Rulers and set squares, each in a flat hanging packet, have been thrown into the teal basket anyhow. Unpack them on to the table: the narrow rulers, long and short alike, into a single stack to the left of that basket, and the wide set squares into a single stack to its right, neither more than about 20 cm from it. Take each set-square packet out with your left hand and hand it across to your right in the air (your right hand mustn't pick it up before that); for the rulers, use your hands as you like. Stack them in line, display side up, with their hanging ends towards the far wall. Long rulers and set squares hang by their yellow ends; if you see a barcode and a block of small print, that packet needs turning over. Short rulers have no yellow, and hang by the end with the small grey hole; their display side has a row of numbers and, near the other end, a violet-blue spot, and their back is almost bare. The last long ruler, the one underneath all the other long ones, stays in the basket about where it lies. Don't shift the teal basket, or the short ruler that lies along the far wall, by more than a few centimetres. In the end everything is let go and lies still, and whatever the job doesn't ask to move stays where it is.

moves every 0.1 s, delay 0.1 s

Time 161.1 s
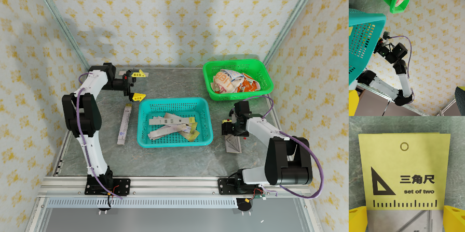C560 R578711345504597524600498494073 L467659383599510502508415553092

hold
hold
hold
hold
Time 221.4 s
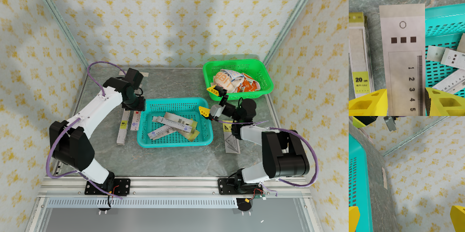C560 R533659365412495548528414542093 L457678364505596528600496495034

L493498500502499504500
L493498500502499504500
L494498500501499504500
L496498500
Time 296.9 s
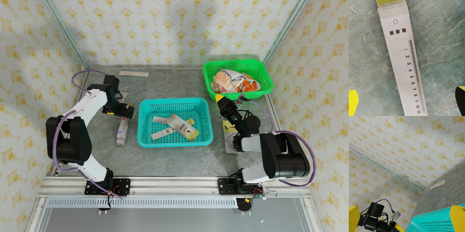C560 R549658366441480578527586543092 L434692364506598517597498475093

L520472485500530493500
L523474485500530493500
L527476486501530493500
L531477486502530493500
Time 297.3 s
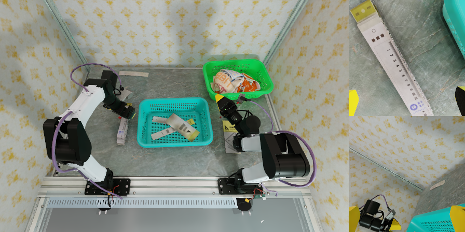C560 R549658366441480578527586543092 L438686363515598514586494450093

L536481485502531493500
L540483484501532494500
L542484485502531494500
L543487485501531494500
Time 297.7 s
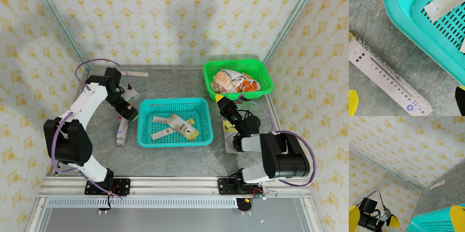C560 R549658366441480578527586543092 L447681361523597512568492427093

L545492484500530495500
L546496484500530496500
L547499484500529497500
L547500485500529497500
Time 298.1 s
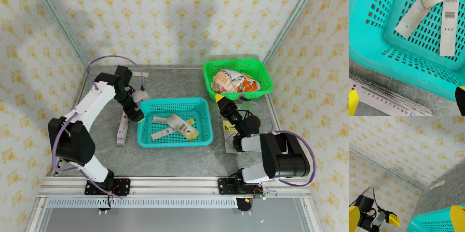C560 R549658366441480578527586543092 L459678359529595508544494410093

L547501486500528498500
L548501486501528499500
L547503485501528499500
L546503485502528500500
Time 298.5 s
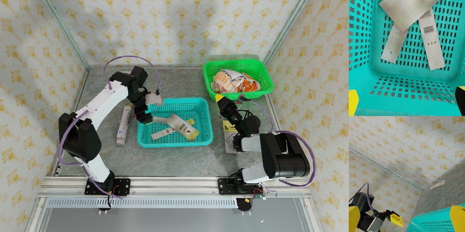C560 R549658366441480578527586543092 L474678357531595503517498402093

L543503486502528501500
L541503486502528501500
L537502487503528502500
L534502487503527503500
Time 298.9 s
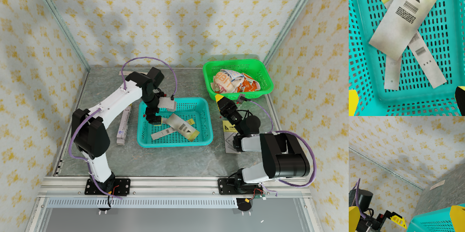C560 R549658366441480578527586543092 L488678355531595500489503401093

L532501487503528504500
L529501487503527504500
L518503488502520504500
L513503488501518505500
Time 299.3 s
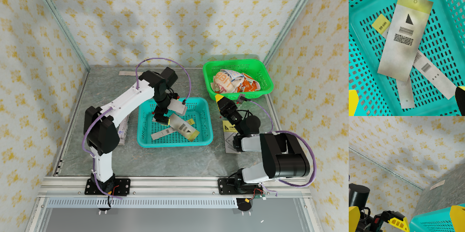C560 R549658366441480578527586543092 L499677354531595498464509407093

L510502489500516505500
L513501490500516504500
L511503488499514504500
L506504487498511505500
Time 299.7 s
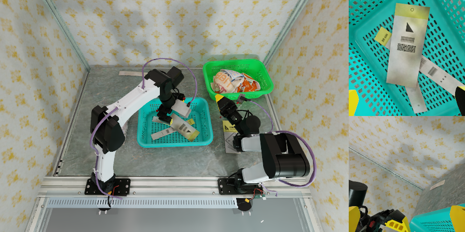C560 R549658366441480578527586543092 L504676354530595497451512414093

L505504488498509505500
L505503489498509504500
L506503489498509504500
L507503488498510504500
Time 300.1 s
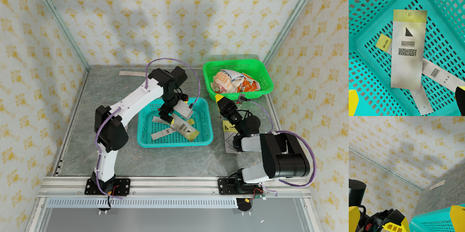C560 R549658366441480578527586543092 L506676354529596495444513418093

L506504488497508504500
L503505488497506504500
L500506489497504504500
L499506489497503504500
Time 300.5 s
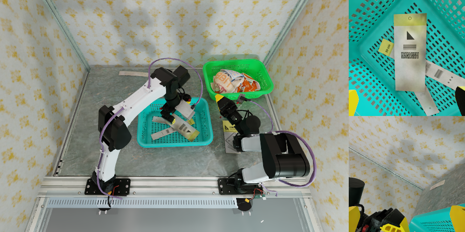C560 R549658366441480578527586543092 L508675353529596495439514422093

L500506490497502504500
L500506490497502504500
L500505491497502503500
L499504495498501502500
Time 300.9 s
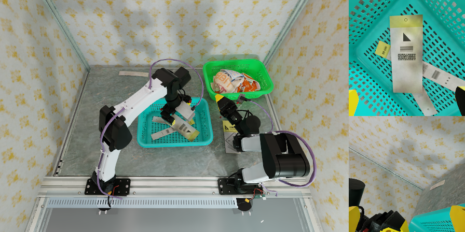C560 R549658366441480578527586543092 L508676351527596492437511423093

L498501498
hold
hold
hold
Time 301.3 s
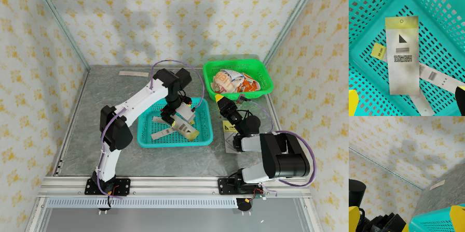C560 R549658366441480578527586543092 L508676350525596491437509423093

L505514499499500500496
L511528498
L514535497498500500500
L521541498498500499500
L526542501499499498500
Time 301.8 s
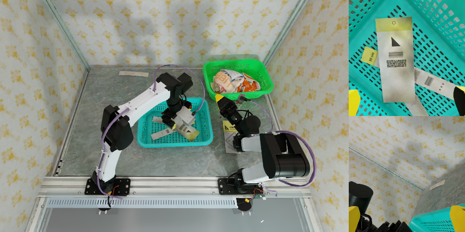C560 R549658366441480578527586543092 L509683348522597487435505424089

L529543500499498497500
L525534500499498497500
L522532500499498496500
L520530502499497496500
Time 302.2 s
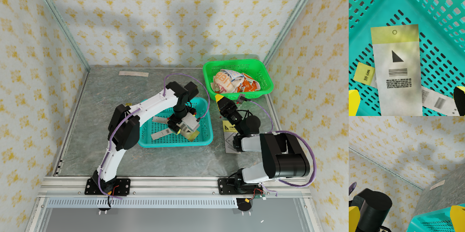C560 R549658366441480578527586543092 L515694347521597486434503425089

L518530501498497496500
L516525500498498496500
L513522499498498496500
L511519499498498496500
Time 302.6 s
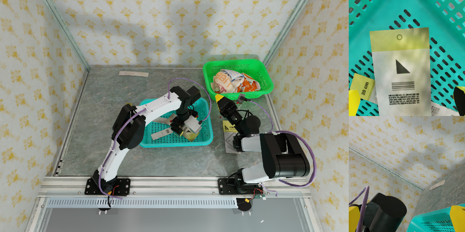C560 R549658366441480578527586543092 L518702348521597485434503425089

L510519499498498496500
L509518498497498496500
L508517497497498496500
L508515498498498496500
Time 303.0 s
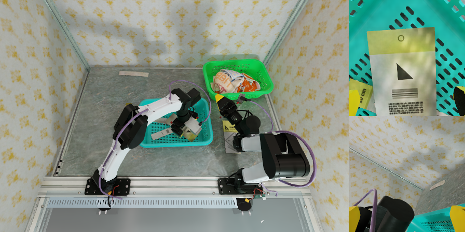C560 R549658366441480578527586543092 L518705348521597485434503425089

L508515498498498496500
L508513498498498496500
L508513498498498497500
L507513497497498497500
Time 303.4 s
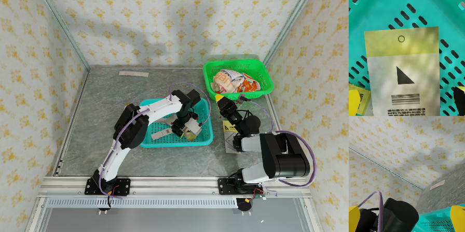C560 R549658366441480578527586543092 L519708348521597486434503425089

L507511497497498497500
L507509497498498497500
L507508497498498496500
L507507497498498496500
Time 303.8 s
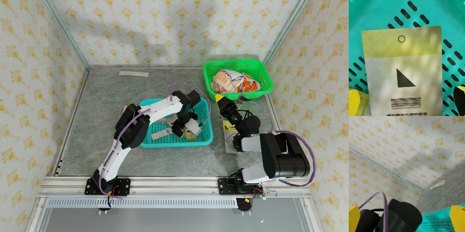C560 R549658366441480578527586543092 L519709348521597485435503424089

L506507496498498497500
L506505497498498497500
L506504497498499497500
L504502498498499497500
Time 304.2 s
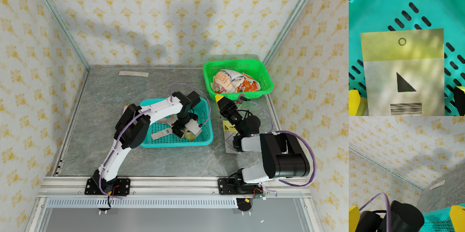C560 R549658366441480578527586543092 L519710348522596485435503424089

L503502499
hold
hold
hold
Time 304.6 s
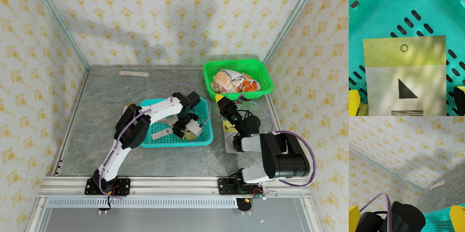C560 R549658366441480578527586543092 L521711347525595484436504423089

hold
hold
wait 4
L499499500500500501479
L499499500500500501479
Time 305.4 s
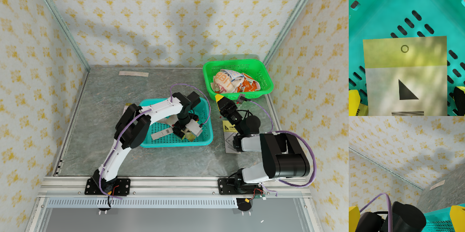C560 R549658366441480578527586543092 L521711347525595483436503423084

L499499500500500501488
L499499500500500501495
L499499501501500501495
L499499501501500501495
L499499501500500501505
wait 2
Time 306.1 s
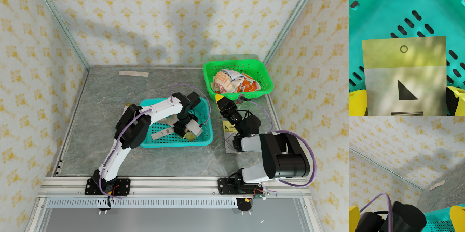C560 R549658366441480578527586543092 L521711347525595483436503423074

hold
L498495500500499499500
L498491501499497498500
L497482501496491493500
L496472502494486488500
L495465501492482483500
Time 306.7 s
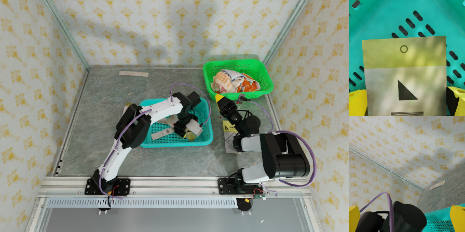C560 R549658366441480578527586543092 L520711347525595482438502422074

L495459504492480479500
R492500497500496499500 L498455508493479476500
R484499494500491499500 L500453510494479475500
R472496491501483498500 L500453510494479474500
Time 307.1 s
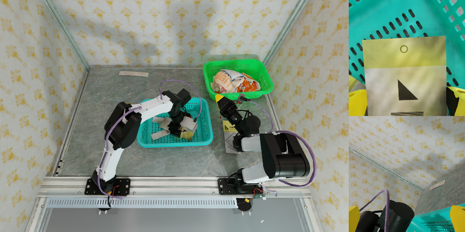C560 R549658366440480577527586543092 L515706346538590478455498411074

R462494489501477497500 L498454510495479474500
R456493486502473497500 L496454510495479474500
R453497483500472496500 L496452512495480474500
R455509476498472495500 L497452513495481475500
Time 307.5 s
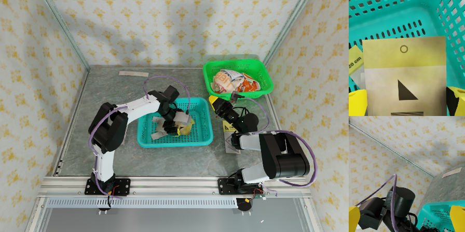C560 R539655362425478563519584552092 L510698347556581481476494403074

R459516472498473495500 L496452513496482475500
R470518478497480495500 L499459509498487479500
R472514483498484496500 L498457509497487478500
R471509487500486496500 L497455511496486477500
